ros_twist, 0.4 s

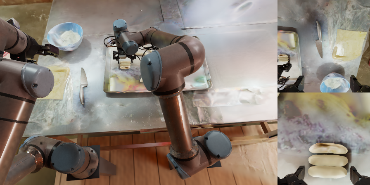R 619 65 14, 0 -1 -100, 7 100 -1, 87. L 373 371 405, 46 2 -89, 1 100 3, 87. Camera -108 19 927, 47 -3 -88, -8 -100 -1

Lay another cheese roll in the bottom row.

right_twist: {linear: {x: -0.085, y: -0.134, z: 0.104}, angular: {x: 0.02, y: 0.01, z: -0.31}}
right_gripper: {position: 0.087}
left_twist: {linear: {x: 0.000, y: 0.000, z: 0.000}, angular: {x: 0.00, y: 0.00, z: 0.00}}
left_gripper: {position: 0.087}
